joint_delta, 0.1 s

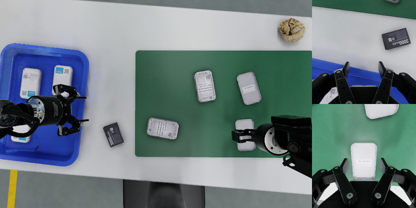R joints 55 -30 -24 77 -53 18 -27, 238 -262 32, 0 0 -100, 12 -99 0, 74. L joints -57 34 25 -64 -47 -2 27, 288 262 53, 3 -38 -92, -99 -15 3, 67. Camera 307 31 695, 1 1 -100, 4 -100 -1

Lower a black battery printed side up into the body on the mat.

R500500500500500500500501 L471460539515604417543499
